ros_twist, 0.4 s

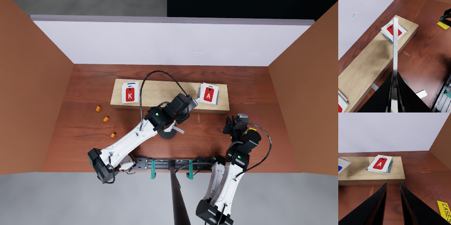R 247 -314 206, 93 -5 -37, -5 -100 1, 27. L 270 -51 261, 47 -46 -76, -80 -58 -14, 7. Camera 23 32 896, 34 -1 -94, 1 -100 1

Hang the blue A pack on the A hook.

right_twist: {linear: {x: 0.000, y: 0.000, z: 0.000}, angular: {x: 0.00, y: 0.00, z: 0.00}}
right_gripper: {position: 0.028}
left_twist: {linear: {x: -0.082, y: -0.084, z: -0.022}, angular: {x: -0.05, y: 0.30, z: 0.16}}
left_gripper: {position: 0.000}
